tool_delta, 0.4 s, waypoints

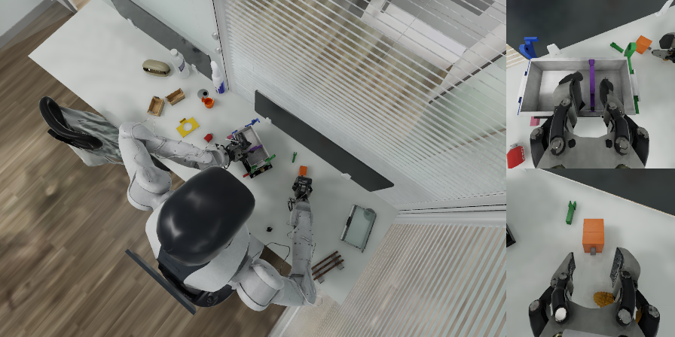R 280 1262 221, 16 46 88, 98 -1 -18, 57. L -8 1112 348, 77 49 41, 47 0 -88, 24. Camera 1312, 1 98 22, 100 -1 0

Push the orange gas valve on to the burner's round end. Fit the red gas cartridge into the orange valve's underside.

R500500500500500500501 L482455436488514497534
